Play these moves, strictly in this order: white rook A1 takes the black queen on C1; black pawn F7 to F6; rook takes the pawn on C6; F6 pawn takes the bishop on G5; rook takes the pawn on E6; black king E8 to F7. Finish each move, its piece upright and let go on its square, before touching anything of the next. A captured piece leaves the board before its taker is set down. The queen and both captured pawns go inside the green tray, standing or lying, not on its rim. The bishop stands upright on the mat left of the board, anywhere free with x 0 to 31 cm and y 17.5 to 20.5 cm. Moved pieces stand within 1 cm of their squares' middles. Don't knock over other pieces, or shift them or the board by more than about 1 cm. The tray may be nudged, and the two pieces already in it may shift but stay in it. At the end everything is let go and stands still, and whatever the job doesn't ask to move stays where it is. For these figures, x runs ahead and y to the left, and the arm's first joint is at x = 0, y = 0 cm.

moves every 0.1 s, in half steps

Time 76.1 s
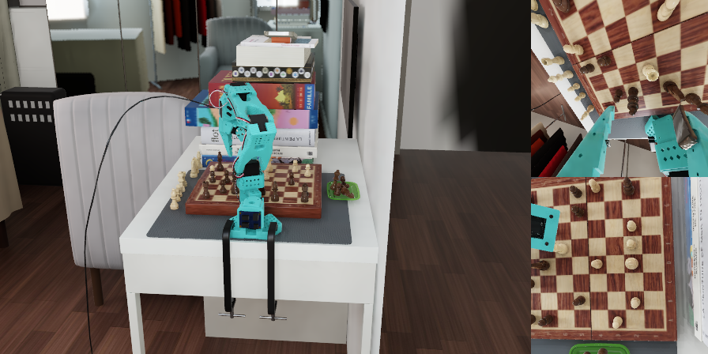C521 R485601548492597525593516468044

R491486506523444492500
R491486506525444492500
R491486506525446490500
R493488505524448488500
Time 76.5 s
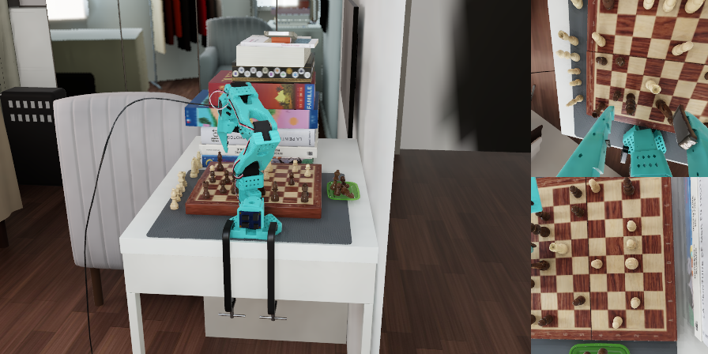C521 R484598549486592537599511510044

R493490505521458491500
R495490505517466491500
R494494503513474492500
R494496501509480494500
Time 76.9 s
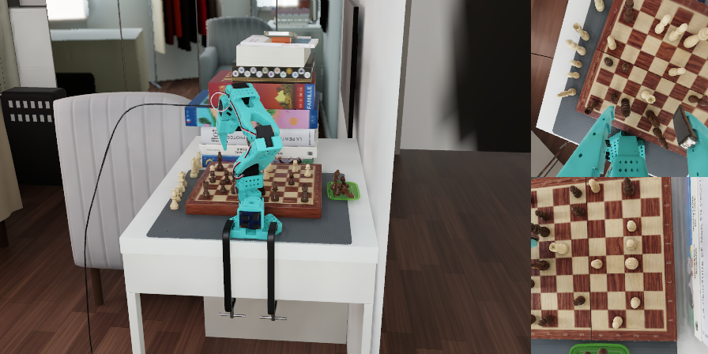C521 R483596550482589543594503533044

R498498500504492497500
R502500500500502500500
hold
hold
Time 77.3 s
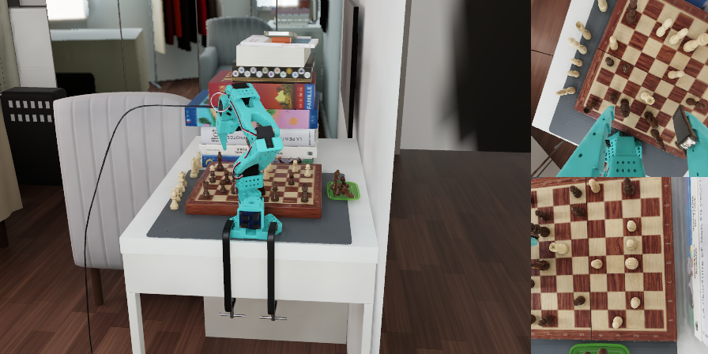C521 R482596550482588543594502535044

hold
hold
hold
hold
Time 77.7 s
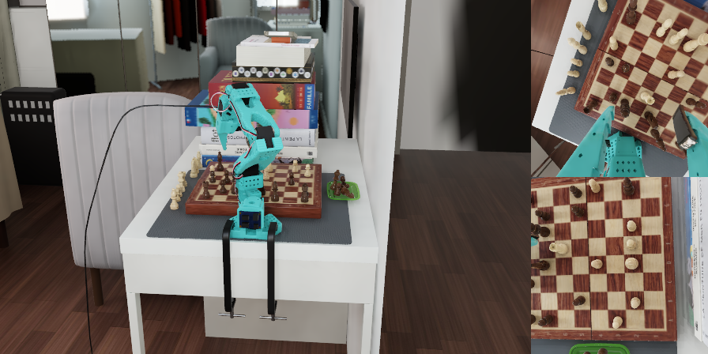C521 R482596550482588543594502535044

hold
hold
hold
hold
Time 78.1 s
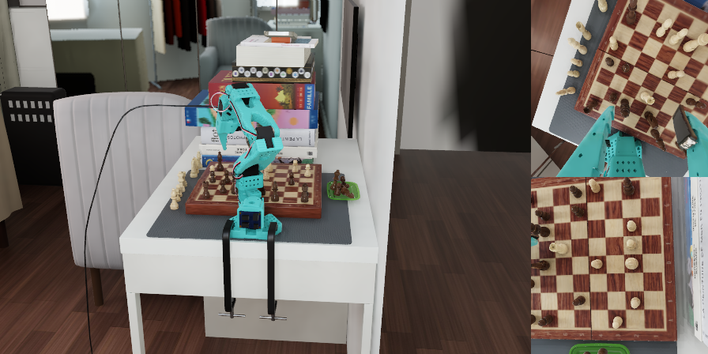C521 R482596550482588543594502535044

hold
hold
hold
hold
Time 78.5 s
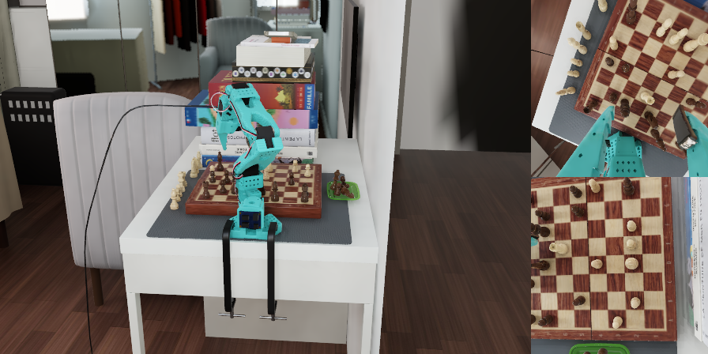C521 R482596550482588543594502535044

done
